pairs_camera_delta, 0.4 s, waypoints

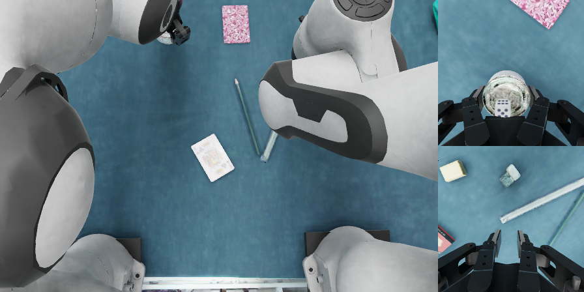R 153 -138 803, -3 11 99, -77 63 -9, 24. L -103 -239 830, -4 14 99, 59 80 -9, 56. Camera 869, 4 -14 -99

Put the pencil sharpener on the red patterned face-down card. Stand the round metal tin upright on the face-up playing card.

R: position x=+32 y=+38 z=+12 rotation rx=-0.3 ry=-2.9 rz=-24.1 grip=+39 | L: position x=+31 y=+78 z=-25 rotation rx=+0.7 ry=-3.5 rz=-25.4 grip=-40
